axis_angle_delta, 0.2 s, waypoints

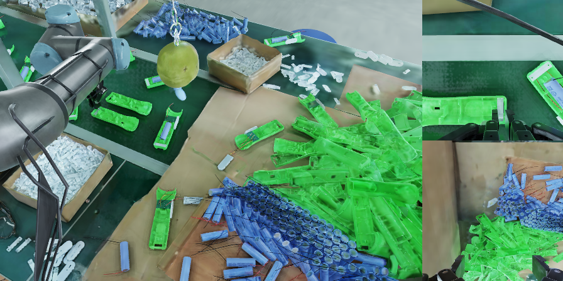R 369 -288 417, 48 -2 -88, -2 100 -3, 87. L 676 668 36, 0 0 -100, 0 100 0, 13. Camera 160 -10 773, 57 28 -77, 45 -89 0

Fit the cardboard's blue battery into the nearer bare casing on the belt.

right gripper: 8.7
left position: 0.0 0.0 1.2; rotation: 0.24 -0.64 -0.73 0.1; gripper: 5.4
